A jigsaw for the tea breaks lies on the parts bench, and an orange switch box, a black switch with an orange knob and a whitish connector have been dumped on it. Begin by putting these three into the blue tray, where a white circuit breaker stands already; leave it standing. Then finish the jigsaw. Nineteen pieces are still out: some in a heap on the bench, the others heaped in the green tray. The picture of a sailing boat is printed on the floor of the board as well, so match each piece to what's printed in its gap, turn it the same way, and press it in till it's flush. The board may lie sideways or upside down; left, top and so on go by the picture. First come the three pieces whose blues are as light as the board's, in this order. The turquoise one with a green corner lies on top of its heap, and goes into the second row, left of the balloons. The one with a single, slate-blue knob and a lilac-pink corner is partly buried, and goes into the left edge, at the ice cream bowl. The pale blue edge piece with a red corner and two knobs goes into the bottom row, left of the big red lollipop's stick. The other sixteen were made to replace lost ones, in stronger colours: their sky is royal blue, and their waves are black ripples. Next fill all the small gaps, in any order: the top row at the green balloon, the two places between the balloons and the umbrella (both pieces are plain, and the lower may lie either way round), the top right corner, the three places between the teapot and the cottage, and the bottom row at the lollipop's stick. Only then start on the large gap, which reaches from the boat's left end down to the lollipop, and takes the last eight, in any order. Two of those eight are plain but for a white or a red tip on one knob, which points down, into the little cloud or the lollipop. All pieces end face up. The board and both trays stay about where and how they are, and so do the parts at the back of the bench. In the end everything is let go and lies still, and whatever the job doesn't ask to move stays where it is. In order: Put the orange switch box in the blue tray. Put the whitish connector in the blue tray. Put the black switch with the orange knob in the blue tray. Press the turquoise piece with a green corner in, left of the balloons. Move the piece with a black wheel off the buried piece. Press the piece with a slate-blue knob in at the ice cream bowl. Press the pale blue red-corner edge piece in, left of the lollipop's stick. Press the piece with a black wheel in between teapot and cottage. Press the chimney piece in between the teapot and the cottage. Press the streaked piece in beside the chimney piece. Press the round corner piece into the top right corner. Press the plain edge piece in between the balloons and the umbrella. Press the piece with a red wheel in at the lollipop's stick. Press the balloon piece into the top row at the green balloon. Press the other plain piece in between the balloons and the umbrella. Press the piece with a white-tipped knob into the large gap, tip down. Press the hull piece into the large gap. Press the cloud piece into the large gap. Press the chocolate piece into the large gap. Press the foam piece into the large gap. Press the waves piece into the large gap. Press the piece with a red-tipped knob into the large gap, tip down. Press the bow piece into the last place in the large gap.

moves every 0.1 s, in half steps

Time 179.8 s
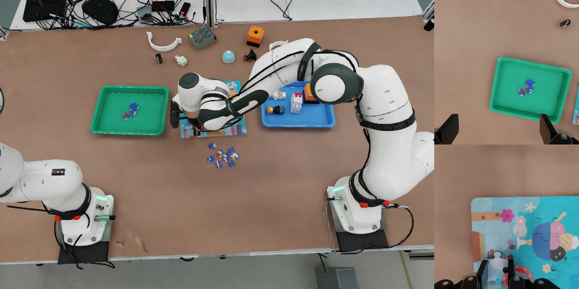C565 R467768389500600500494500600030e571646368 L364646437496600500599504515090e362599320

R500500500500500498507
hold
hold
hold
hold
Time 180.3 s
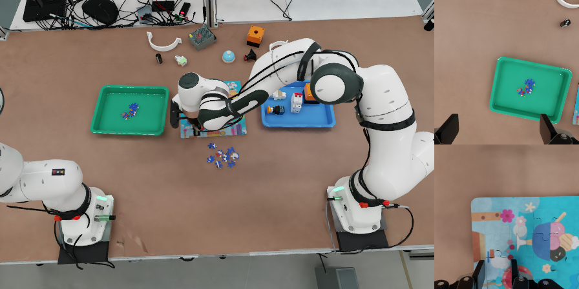C565 R467768389500600500494500600033e571646368 L364646437496600500599504515090e362599320

hold
hold
hold
hold
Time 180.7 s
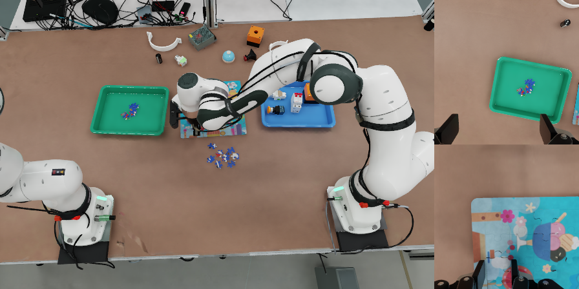C565 R467768389501600500494500600033e571646368 L364646437496600500599504515090e362599320

R502496500
R502492500
R502488500
R502486498
R502486498
R502486496
R504490494500500500473
